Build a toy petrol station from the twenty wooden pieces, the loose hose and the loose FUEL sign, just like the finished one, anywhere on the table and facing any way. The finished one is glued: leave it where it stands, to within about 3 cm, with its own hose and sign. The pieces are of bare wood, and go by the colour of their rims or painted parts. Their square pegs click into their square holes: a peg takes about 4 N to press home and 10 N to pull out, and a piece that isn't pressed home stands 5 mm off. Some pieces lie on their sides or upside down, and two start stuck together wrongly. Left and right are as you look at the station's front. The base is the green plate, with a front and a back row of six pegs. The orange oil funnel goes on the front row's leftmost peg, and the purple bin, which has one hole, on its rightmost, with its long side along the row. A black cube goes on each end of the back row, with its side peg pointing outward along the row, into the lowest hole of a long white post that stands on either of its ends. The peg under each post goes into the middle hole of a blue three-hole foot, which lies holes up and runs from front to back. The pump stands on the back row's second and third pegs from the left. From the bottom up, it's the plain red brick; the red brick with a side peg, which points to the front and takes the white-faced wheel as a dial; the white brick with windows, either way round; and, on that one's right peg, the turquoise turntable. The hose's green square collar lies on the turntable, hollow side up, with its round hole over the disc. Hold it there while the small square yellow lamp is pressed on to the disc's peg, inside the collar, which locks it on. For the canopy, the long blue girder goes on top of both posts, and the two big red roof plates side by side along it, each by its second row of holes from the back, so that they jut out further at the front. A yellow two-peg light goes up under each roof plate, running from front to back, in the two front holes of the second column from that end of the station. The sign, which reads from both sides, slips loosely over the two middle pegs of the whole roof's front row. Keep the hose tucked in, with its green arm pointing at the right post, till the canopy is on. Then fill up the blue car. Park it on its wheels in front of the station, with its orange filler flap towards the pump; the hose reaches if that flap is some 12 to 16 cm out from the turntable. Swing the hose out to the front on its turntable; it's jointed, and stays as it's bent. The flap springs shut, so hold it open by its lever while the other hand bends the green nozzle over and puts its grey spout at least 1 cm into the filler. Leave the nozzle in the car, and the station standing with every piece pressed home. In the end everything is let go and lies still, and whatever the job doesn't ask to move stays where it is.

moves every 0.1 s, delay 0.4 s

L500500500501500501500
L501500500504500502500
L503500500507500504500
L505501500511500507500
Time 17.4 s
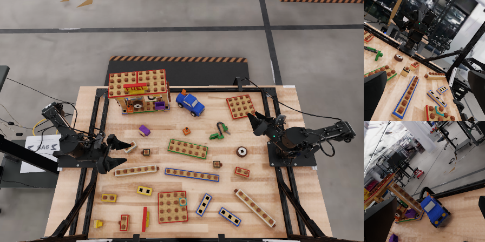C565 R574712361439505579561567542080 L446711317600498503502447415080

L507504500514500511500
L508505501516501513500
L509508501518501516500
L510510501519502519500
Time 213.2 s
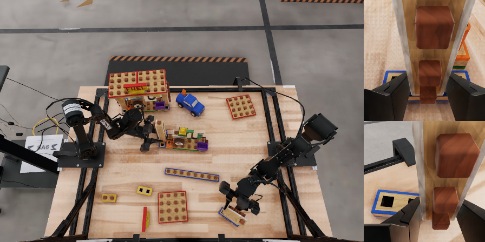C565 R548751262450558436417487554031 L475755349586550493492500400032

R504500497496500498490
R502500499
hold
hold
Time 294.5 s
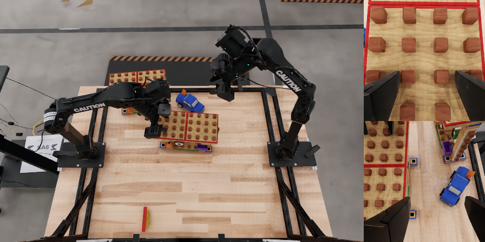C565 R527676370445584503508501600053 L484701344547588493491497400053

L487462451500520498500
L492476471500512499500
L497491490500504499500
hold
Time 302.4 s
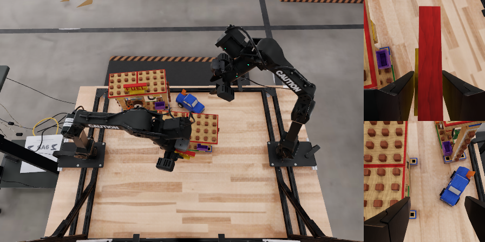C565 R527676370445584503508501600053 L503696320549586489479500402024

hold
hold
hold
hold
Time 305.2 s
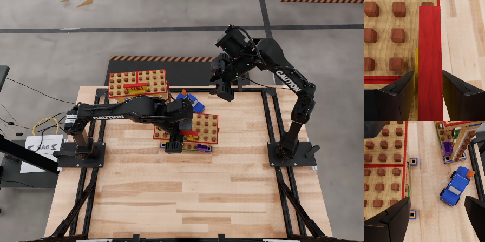C565 R527676370445584503508501600053 L504700330550586496491500400024

L500500501
hold
hold
hold
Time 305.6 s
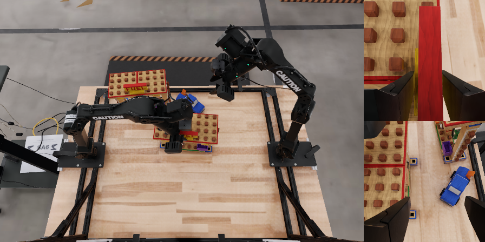C565 R527676370445584503508501600053 L504700330551586496491500400024

hold
L500500500500500500514
L500500500500500500508
L500501500500500500505
hold
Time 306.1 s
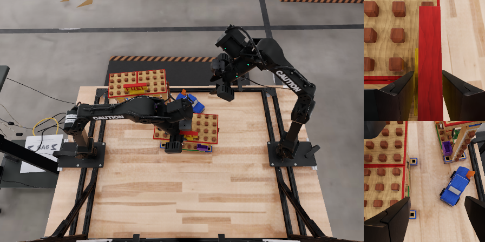C565 R527676370445584503508501600053 L504700330550586496491500400024

hold
hold
hold
L493488501
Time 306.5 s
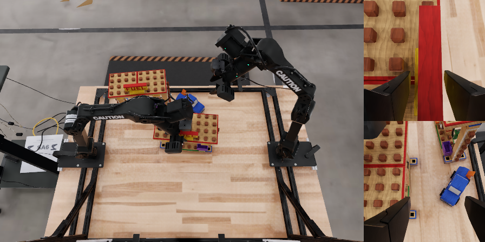C565 R527676370445584503508501600053 L504701330550586496491500400032

L485476501
L481462502500500500525
L480456501500500500525
L488471500500500500516
L496491500
hold
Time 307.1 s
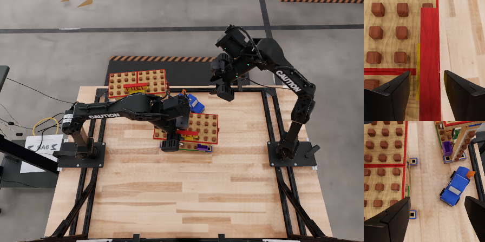C565 R527676370445584503508501600053 L500694330550586496491500400036

hold
hold
hold
R499503501
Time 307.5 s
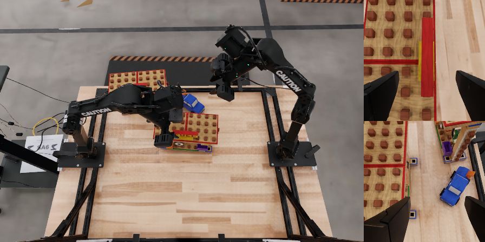C565 R527676370445584503508501600053 L496685331550586496492500400056

R494509506500503500500
R487520513500506499500
R482530519500509498500
R479540523499511498500
R478549525499513498500
R479556525499514497500
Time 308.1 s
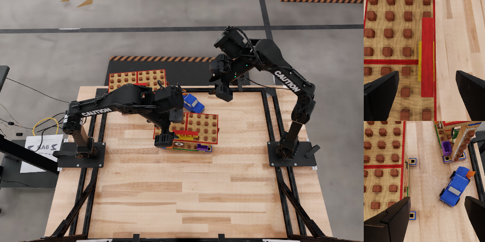C565 R525679372445584505512502599053 L496685331550586496491500400056

R482560524500515498500
R487562522500515498500
R491562519500515499500
R497560515500515499500
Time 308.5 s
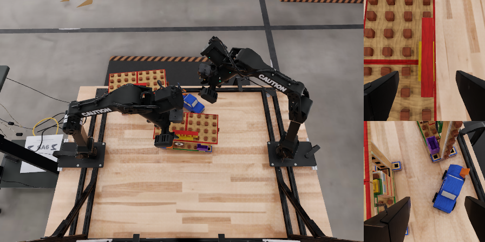C565 R516698382450586514529501596053 L496685331550586496491500400056

R501556511500514499500
R504549508500512500500
R505540506501510500500
R505530504501507500500
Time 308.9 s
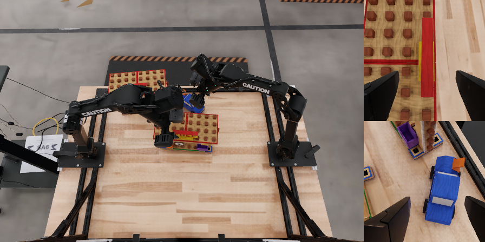C565 R513720388455586523545500589053 L496685331550586496491500400056

R504518502500504500500
R502508501
hold
hold
